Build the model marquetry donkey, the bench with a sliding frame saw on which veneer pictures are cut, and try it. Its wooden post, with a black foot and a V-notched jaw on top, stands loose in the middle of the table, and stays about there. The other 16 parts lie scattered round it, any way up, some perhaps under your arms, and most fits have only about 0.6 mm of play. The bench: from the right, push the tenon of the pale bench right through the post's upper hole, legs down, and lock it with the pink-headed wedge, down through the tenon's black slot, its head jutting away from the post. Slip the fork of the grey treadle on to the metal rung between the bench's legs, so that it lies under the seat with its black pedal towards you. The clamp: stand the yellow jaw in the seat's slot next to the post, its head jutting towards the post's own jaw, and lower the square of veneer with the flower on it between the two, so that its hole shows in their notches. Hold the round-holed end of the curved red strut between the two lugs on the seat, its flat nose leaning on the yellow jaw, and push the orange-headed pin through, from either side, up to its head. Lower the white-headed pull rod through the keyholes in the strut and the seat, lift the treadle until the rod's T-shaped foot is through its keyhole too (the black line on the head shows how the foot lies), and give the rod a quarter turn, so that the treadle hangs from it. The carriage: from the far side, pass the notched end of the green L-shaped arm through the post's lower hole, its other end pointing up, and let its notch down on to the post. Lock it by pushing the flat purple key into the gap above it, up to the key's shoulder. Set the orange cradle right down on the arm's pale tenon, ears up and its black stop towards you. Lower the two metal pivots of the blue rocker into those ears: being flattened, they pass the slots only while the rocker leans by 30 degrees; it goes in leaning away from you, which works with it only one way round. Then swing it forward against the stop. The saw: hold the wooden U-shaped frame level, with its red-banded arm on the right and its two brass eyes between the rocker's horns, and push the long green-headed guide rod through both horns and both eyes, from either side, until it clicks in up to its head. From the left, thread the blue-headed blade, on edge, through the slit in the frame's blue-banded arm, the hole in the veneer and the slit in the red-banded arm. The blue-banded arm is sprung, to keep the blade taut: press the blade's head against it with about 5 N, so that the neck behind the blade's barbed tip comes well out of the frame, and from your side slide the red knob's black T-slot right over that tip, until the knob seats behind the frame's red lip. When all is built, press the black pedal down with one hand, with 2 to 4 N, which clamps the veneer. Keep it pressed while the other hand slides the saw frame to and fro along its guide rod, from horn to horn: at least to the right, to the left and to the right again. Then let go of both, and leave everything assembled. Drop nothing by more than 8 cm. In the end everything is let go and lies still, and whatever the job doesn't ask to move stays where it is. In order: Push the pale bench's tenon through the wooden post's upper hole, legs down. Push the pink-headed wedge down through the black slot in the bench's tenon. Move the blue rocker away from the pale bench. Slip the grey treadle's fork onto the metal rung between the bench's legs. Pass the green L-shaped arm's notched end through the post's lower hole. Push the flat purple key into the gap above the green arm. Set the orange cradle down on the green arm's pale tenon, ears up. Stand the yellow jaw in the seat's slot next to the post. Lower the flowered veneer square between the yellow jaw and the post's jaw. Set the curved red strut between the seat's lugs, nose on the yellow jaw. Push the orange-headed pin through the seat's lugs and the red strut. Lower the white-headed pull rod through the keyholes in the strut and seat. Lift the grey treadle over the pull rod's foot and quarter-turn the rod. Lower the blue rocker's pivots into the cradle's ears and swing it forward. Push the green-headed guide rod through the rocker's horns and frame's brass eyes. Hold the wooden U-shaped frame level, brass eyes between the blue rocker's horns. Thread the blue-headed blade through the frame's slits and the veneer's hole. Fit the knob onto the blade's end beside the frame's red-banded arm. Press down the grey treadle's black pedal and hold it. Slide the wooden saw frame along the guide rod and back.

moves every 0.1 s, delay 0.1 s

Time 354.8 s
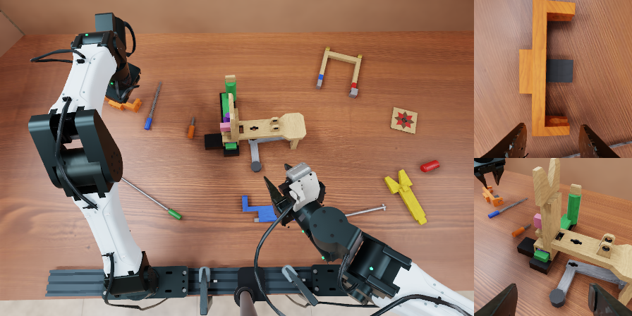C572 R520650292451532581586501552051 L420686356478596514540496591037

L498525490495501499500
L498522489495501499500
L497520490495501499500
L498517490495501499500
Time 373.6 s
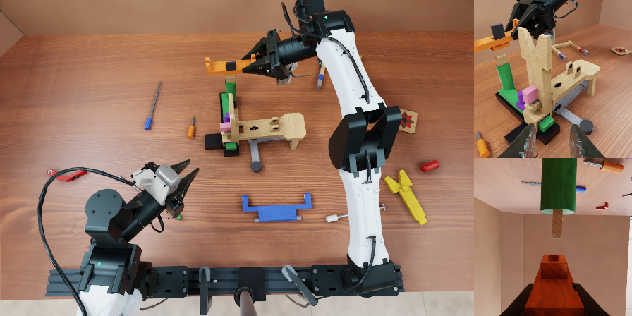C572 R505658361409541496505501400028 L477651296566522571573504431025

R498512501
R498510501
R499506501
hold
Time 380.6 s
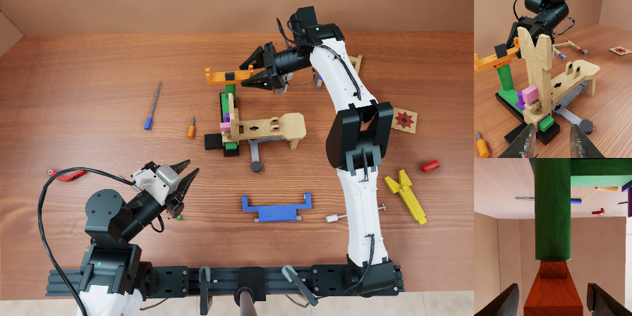C572 R504668360408539493507498400049 L477651296566522571573504431025

R523501503
R533499505500502503500
R542502509500505505500
R532506506498504505500
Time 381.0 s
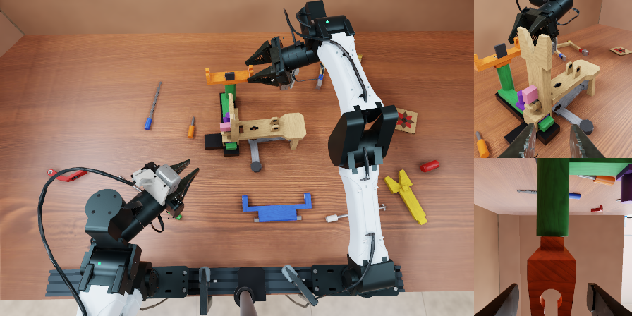C572 R512664362408538496505501400049 L477651296566522571573504431025

R530498500496504506500
R530488498497504507500
R533481497497505508500
R527479500500504507500
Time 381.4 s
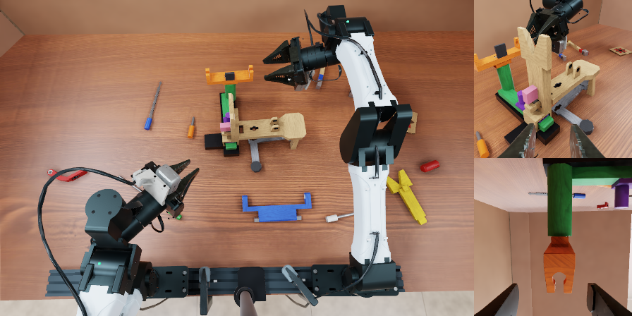C572 R522664363406535499500497400049 L477651296566522571573504431025

R531478499504504505500
R533479497507504503500
R537477496509505502500
R542486493513503496500
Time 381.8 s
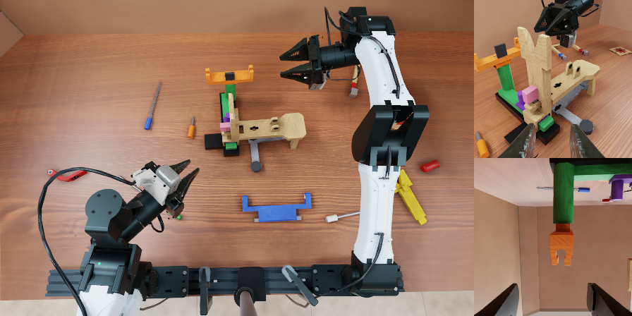C572 R532660363406533505495501400049 L477651296566522571573504431025

R543497490516500491500
R539511486518496485500
R535520484518494482500
R532523482518491480500
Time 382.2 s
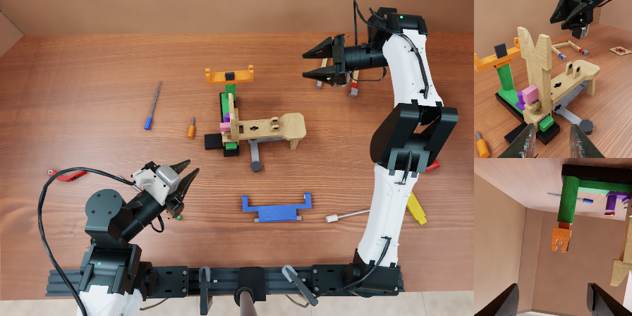C572 R545660360409541511496517402049 L477651296566522571573504431025

R531523481517490479500
R531523480516488478500
R531523479515486478500
R532523478515485478500
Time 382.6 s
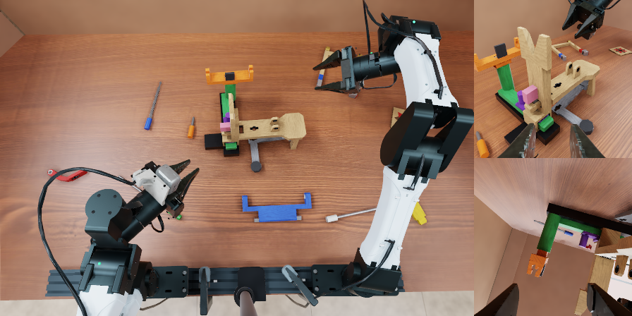C572 R553667356418556510511533406049 L477651296566522571573504431025

R532524476514484478500
R532523474512482479500
R533521474511481479500
R533521473510480479500
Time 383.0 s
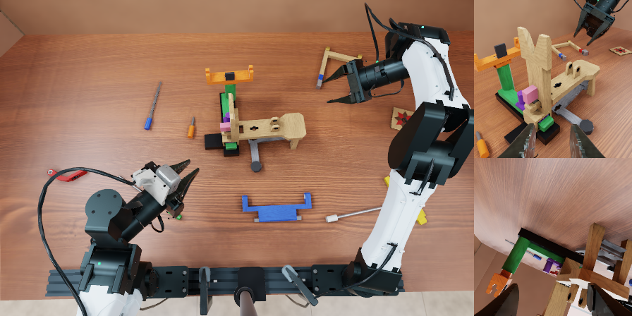C572 R562673350429570505533540415049 L477651296566522571573504431025

R533520472509479480500
R533518471508478480500
R534518471507477481500
R535516469505477481500
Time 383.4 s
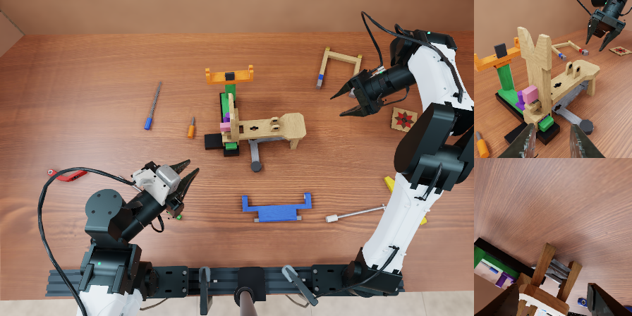C572 R569678343440580499554539426049 L477651296566522571573504431025

R535515469504476482500
R535514468503475483500
R535513468503475483500
R535512467501474484500
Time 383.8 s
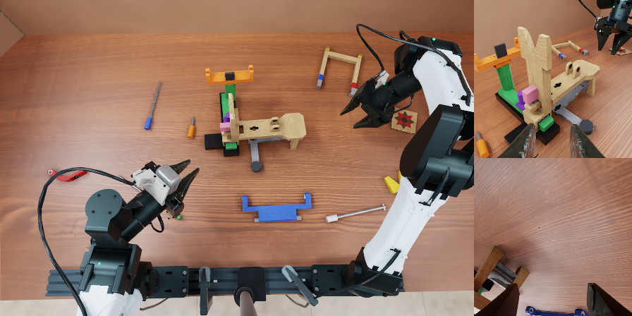C572 R578682335456589490577531445049 L477651296566522571573504431025

R535509466500474485500
R534508466498473486500
R534507466497473486500
R534506466496473487500
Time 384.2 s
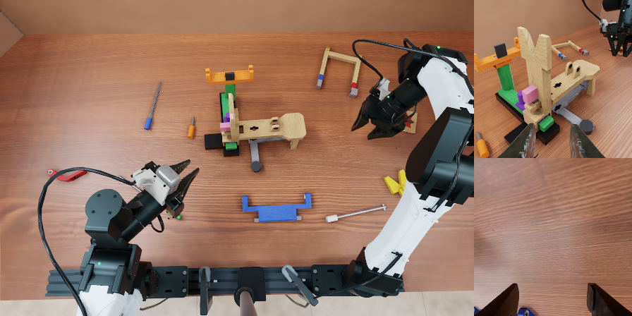C572 R586685326471594481592521467049 L477651296566522571573504431025

R534504465495473487500
R534502464494473488500
R534501464493473488500
R533500465492473489500
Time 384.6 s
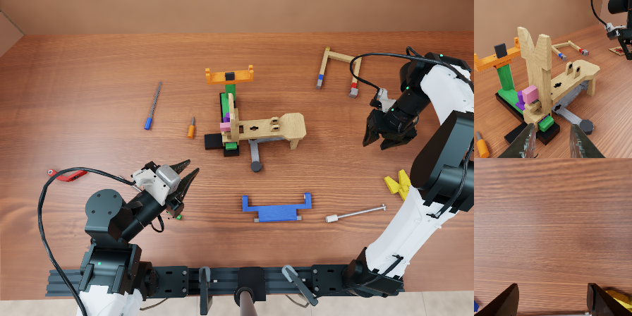C572 R593686318487595472599511492049 L477651296566522571573504431025

R533499465490473490500
R525499473492480492500
R523498475492482493500
R521497476492483494500
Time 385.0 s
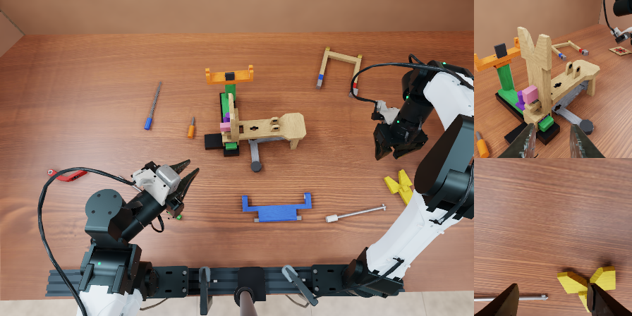C572 R600686311500594465599505514049 L477651296566522571573504431025

R520496475492484494500
R516497480493488495500
R515497481493490496500
R514498482494491496500
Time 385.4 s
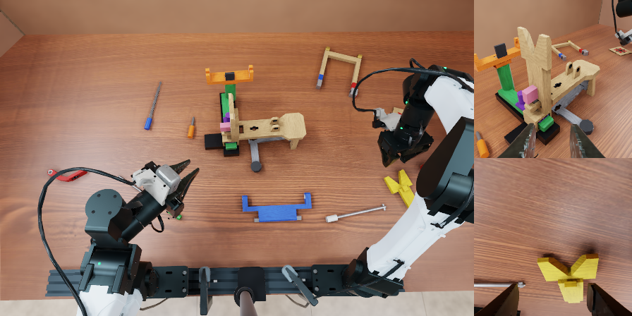C572 R603686308508592461596503527049 L477651296566522571573504431025

R513498481494491496500
R512497482494492496500
R511496483494492496500
R512497483494493497500
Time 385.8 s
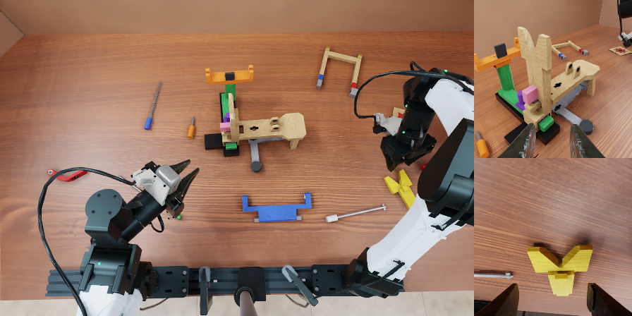C572 R605685305513590459594502535049 L477651296566522571573504431025

R511498484494494497500
R509498486495496497500
R506498488496497497500
R505499489497498498500
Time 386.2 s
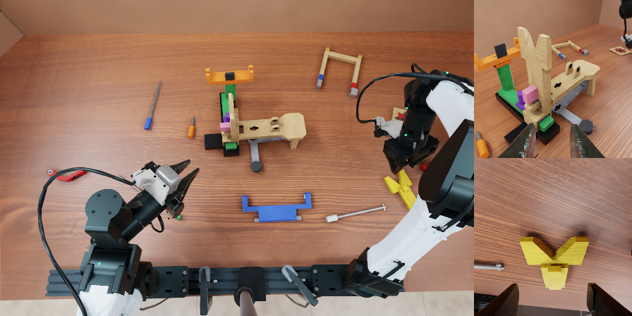C572 R607685303516589457592502539049 L477651296566522571573504431025

R504499490497499498500
R504499490497499498500
R504499492498500498500
R503499494
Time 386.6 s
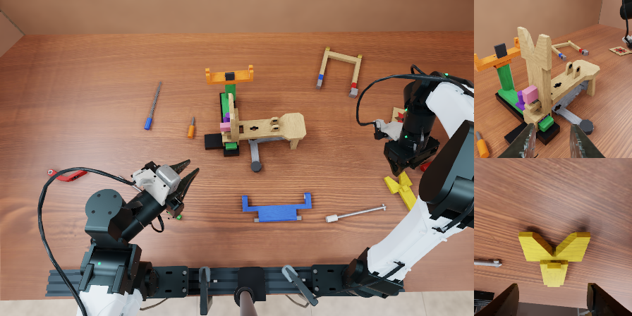C572 R607685301517588456592502540049 L477651296566522571573504431025

R502499497
hold
hold
hold
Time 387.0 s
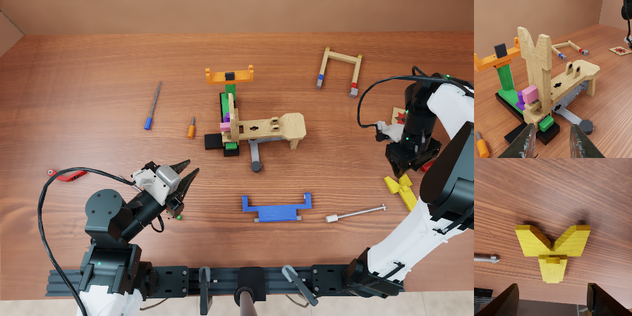C572 R608685301518588456592501540049 L477651296566522571573504431025

R500505498500500500536
R501509497499500500536
R501511495499500500516
R502512495
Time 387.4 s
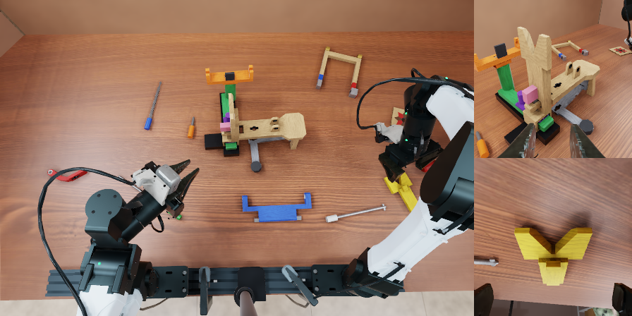C572 R608686300518588456592501540085 L477651296566522571573504431025

R502513494
R502513494
R502515494
R502516494
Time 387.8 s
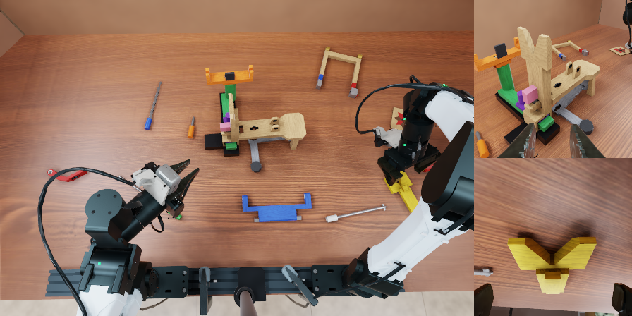C572 R609690299519588456592500539085 L477651296566522571573504431025

R502515494
R501514494497500501500
R500514495497500501500
R500512496497500501500
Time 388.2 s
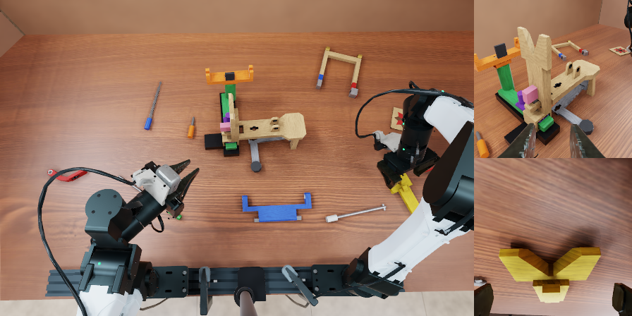C572 R610693298519588457592499539085 L477651296566522571573504431025

R500513495496500502500
R500515494496500502500
R500517494496500502500
R499515494496499502500
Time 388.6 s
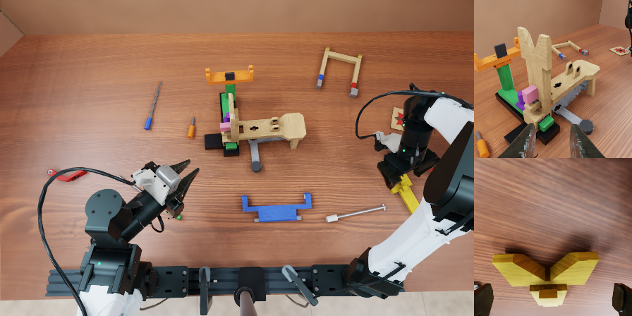C572 R611694297519589458592499539085 L477651296566522571573504431025

R498512495496499502500
R498510495496500501500
R498510496496500501500
R498510496496500501500
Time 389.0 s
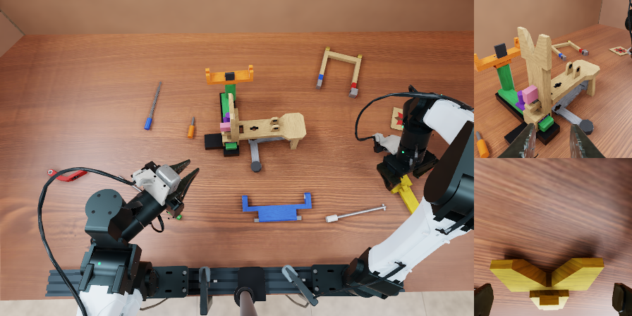C572 R611695297519588457592500539085 L477651296566522571573504431025

R498508497497500501500
R499505499
R499502500
hold
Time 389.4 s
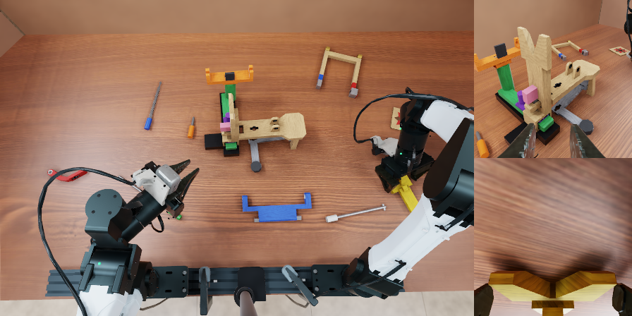C572 R610697296518587454592502539085 L477651296566522571573504431025

hold
R500500500500500500463
R500500500500500500463
R500500500500500500483
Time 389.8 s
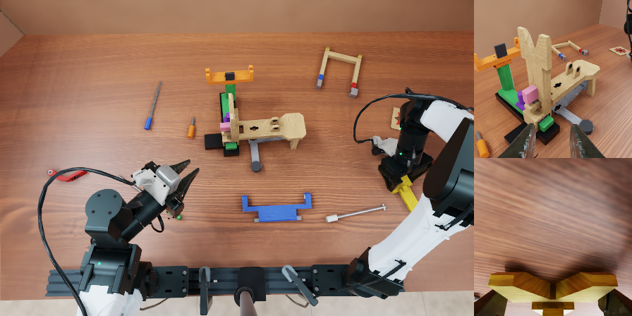C572 R610697296518587454592502539059 L477651296566522571573504431025

R499500500500500500490
R499500500500500500490
R500500500500500500489
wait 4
R500489500 L509501498498499501500
R500477500 L519502496496497503500
R492468509504498503490 L527502495494494504500
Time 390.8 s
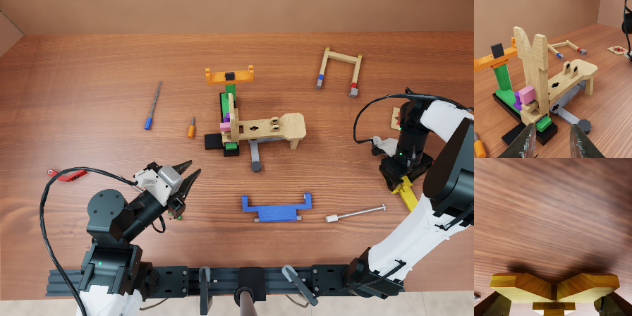C572 R609696294517586451592505539059 L482653294569525568569503428025

R487462524510496505490 L527498499495489505500
R487464530513496505490 L516491506498485504500
R478469534515495509490 L508489511498483503500
R471474533515494512490 L505490511498483502500
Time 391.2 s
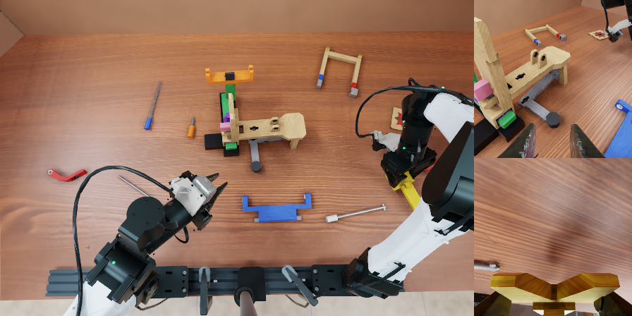C572 R606689298515588456590506542059 L493655290567534566569503428025

R469476532515493512490 L506489509499486501500
R466474533516492514490 L504488508500488500500
R463472533516492515490 L503486507501489500500
R465473530515492514490 L503484507502491499500
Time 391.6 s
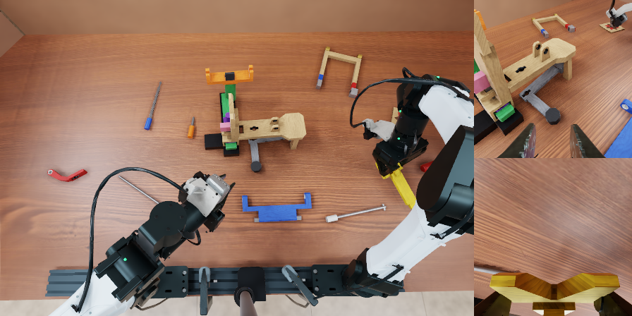C572 R597685305508593465586511550059 L496657289561539569574503433025

R463471529516492515490 L501484507502492498500
R461469528516491516490 L498485507502493498500
R463469527515492515490 L498484506502495497500
R460467526515491515490 L499484506503496497500
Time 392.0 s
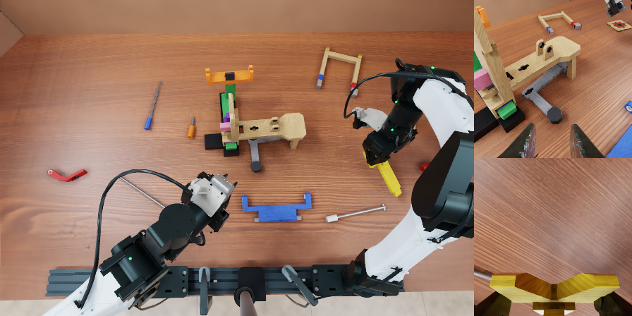C572 R587680312499597475580516558059 L496657290558540571576504436025

R458466525515490516490 L500485505502497498500
R461466522515491515490 L500485505502497498500
R460463522515490516490 L500488504502498498500
R458461520515490516490 L500495502
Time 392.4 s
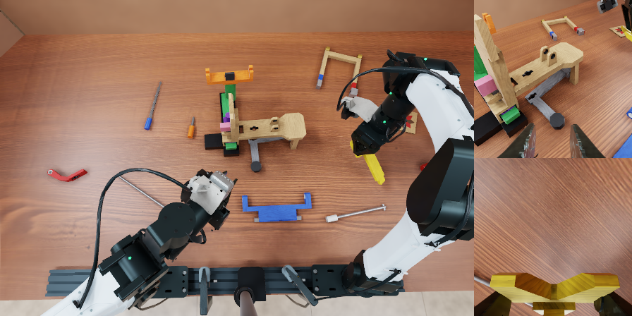C572 R577675317489598483573520566059 L496654291557538573578503437025

R460463519515490515490
R457461517515490516490
R456459515515489517490
R459460514514490516490
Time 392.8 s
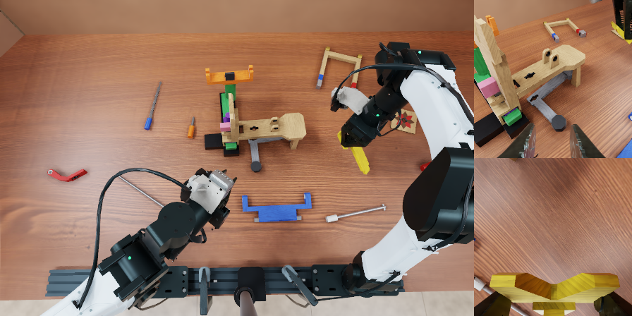C572 R566669321478597490564522574059 L496654292556538573578504438025

R458458512515489517490
R456457510515488518490
R459458509514489517490
R457456508514488518490
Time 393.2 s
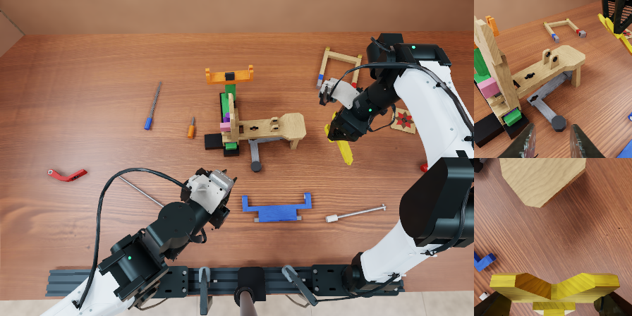C572 R556663323467594495553522582059 L496654292556538573578504438025

R455454506514488518490
R459456504514489517490
R458454502514488518490
R457452502515488519490
